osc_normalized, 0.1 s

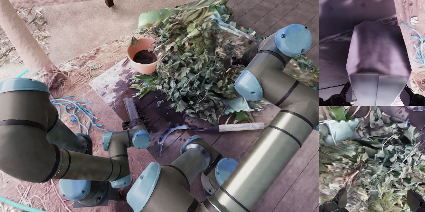R 373 -363 426, 48 0 -88, 0 100 1, 88. L 348 96 40, 65 20 -73, -29 96 0, 72. Camera -106 -32 1031, 47 -2 -88, -6 -100 -1

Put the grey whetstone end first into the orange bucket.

[0.000, 0.000, 0.000, 0.000, 0.000, 0.000, -1.00, -0.001, 0.000, 0.005, 0.000, 0.000, 0.000, 0.30]
